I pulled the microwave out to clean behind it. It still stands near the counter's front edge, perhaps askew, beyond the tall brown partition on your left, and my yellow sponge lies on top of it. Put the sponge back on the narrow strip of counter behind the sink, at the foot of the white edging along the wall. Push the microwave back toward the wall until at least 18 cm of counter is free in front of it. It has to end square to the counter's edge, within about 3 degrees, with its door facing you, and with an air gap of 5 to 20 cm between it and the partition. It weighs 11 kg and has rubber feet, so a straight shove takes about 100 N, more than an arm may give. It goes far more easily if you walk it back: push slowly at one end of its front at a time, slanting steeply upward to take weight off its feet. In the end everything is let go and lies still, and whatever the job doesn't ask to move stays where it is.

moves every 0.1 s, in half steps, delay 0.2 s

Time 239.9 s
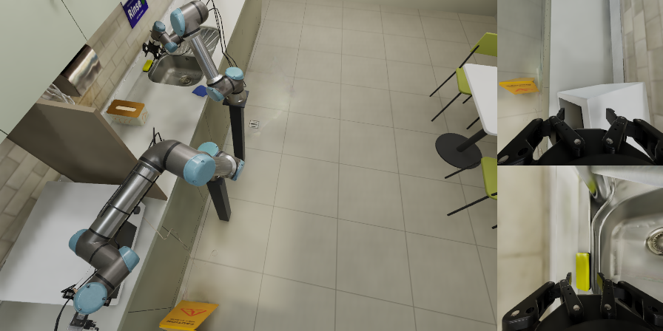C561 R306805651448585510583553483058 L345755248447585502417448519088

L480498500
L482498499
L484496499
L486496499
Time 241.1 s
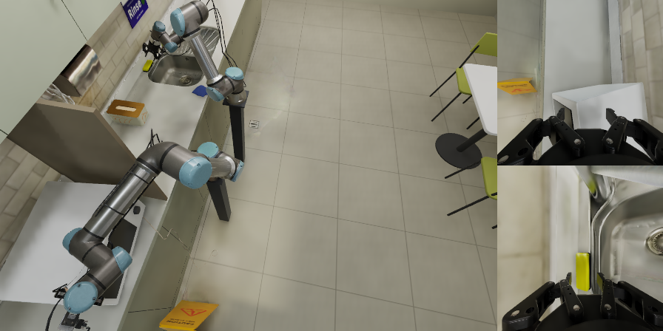C561 R306805651448585510583553483058 L339755248447585502417448519088

L496498499
L496498499
L496498499
L496498499
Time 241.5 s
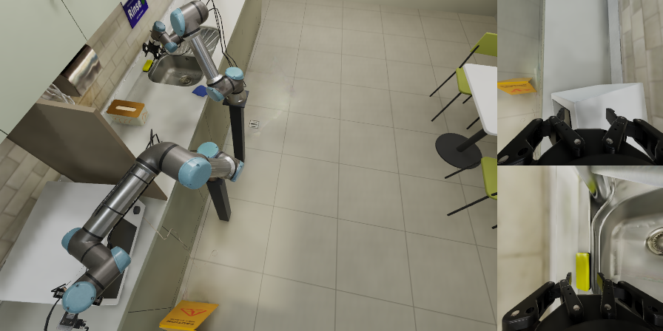C561 R306805651448585510583553483058 L337755248447585502417448519088

L496498499
L496498499
L496498499
L498498498
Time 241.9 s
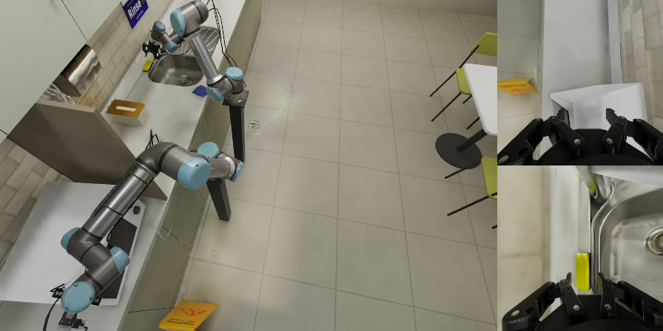C561 R306805651448585510583553483058 L336755248447585502417448519088

hold
hold
hold
L500498498
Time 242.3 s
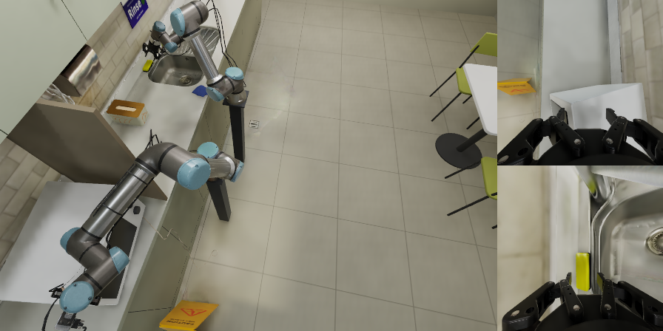C561 R306805651448585510583553483058 L336755248447585502417448519088

L499498496
L497498496
L495498495
L495500495
L495500497
L494500499
L494500499
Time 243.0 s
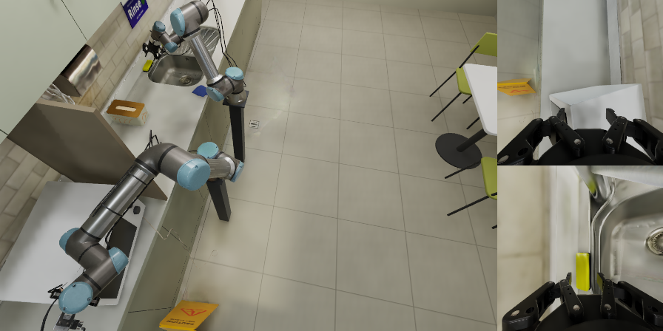C561 R306805651448585510583553483058 L335755248447585501417447519088

L494500501
L496500501
hold
L498500502
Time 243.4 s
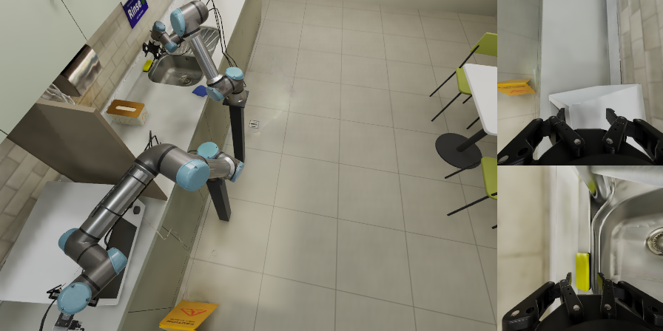C561 R306805651448585510583553483058 L334755247447585501417447519088

L498502502
L498502502
L498500502
L498500500
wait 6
L498500500
hold
hold
hold
hold
L498498500
hold
L496498501
hold
L496498501
L496498501
L496498501
L496498503
L496498503
L496498503
L494498503
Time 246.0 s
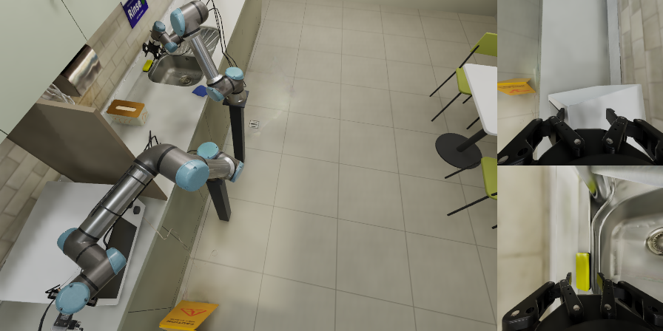C561 R306805651448585510583553483058 L334755248447585502417448518088

L494496503
L494496503
L494496503
L494496503
L494496503
L494496503
L494496503
L494496503
L494496503
L494496503
L494496503
L494496503
L494496503
L494496503
L494496503
L494496503
L494496503
L494496503
L494496503
L492496503
L492496503
L492496503
L492496503
L492496503
L492494503
L492494503
L491494504
L491494504
L491494504
L491494504
L491494504
L491494504
L489494504
L489494504
L489494504
L489494504
L489494504
L489492504
L487492504
L487492504
L487492504
L487492504
L487492504
L487492504
L487492504
L487492504
L487492504
L487492504
L487492504
L487492504
L487492504
L487492504
L487492504
L487492504
L487492504
L487492504
L487492504
L487492504
L485492505
L485492505
L485492505
L485492505
L485492505
L485492505
L485492505
L485492505
L483490505
L483490505
L483490505
